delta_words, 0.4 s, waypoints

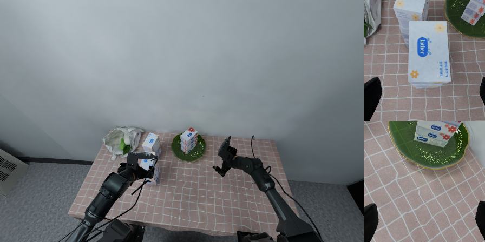R 206 743 364, -33 81 49, 56 -25 79, 99. L -181 669 286, 10 80 59, 99 -2 -14, 99. Camera 962, 0 76 65, 100 -1 0

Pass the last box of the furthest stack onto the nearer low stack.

done
